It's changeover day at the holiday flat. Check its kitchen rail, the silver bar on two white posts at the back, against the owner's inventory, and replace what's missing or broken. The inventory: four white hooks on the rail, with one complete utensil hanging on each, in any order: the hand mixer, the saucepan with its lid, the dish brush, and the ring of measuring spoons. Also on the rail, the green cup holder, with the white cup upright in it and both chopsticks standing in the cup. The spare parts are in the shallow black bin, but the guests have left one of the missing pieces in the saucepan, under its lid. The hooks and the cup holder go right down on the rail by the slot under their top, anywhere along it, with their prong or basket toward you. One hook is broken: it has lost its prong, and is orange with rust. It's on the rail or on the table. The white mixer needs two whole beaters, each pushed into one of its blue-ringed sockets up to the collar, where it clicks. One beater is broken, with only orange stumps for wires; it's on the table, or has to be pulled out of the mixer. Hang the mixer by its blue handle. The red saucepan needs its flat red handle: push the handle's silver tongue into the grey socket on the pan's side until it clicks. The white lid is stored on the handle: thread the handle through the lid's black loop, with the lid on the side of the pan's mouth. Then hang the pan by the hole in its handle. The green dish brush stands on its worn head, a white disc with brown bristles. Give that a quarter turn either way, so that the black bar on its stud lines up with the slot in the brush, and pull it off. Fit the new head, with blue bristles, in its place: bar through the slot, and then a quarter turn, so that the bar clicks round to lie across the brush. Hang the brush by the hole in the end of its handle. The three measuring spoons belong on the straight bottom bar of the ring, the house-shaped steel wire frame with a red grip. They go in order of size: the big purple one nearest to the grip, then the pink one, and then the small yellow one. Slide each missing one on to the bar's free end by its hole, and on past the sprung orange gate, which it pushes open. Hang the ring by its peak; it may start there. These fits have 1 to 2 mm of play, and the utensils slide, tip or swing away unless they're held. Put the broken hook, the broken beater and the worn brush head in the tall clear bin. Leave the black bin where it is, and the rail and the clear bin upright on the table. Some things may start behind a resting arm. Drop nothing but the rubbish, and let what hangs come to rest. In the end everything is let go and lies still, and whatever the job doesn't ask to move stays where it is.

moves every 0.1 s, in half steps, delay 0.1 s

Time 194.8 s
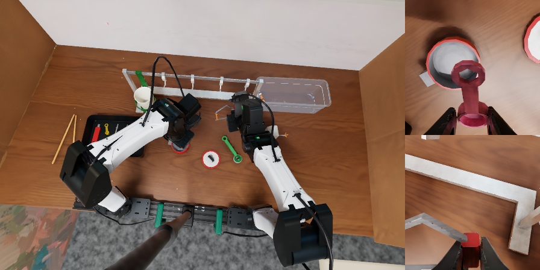C570 R534674341476570567595502531012 L488682313518597513577494437022

R456390456472446541490 L570362451549520421490
R455384448476452546490 L566364450549518421490
R458400456484460542490 L564380458542518430490
R465416467493468535490 L563398464535516441490
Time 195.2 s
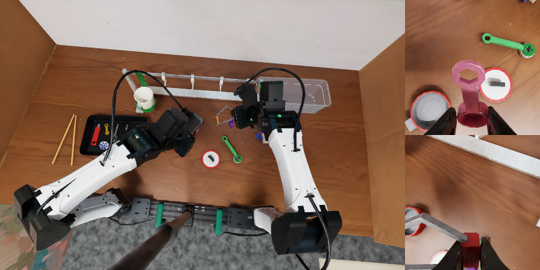C570 R531661331452576544585527545012 L499663309557573539567487427022

R470444483500478524490 L557440483519514462490
R477462494504486518490 L550470495506510479490
R484474499503490514490 L534478497501508488490
R488478499503492510490 L523478490499508490490
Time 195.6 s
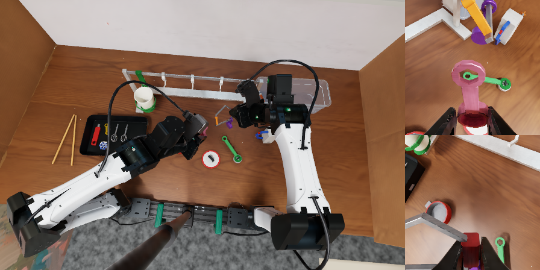C570 R528657329444573540580534550012 L506661310566562542563485424022

R490478501503494508490 L515464487501508488490
R490478501503494508490 L515462487503508488490
R492482501503496508490 L515462487503508488490
R496492500 L513464487503508488490
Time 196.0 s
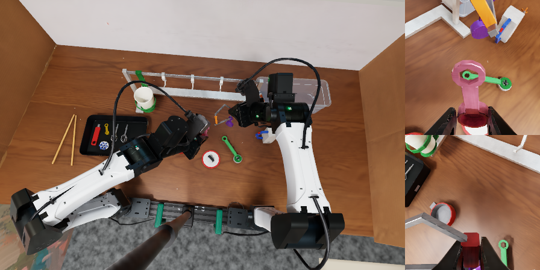C570 R527654330441571539578536552012 L507660310566562542563485424022

L511466489501506490490
L509468491501506490490
L507470493501504492490
L506474497503502494490
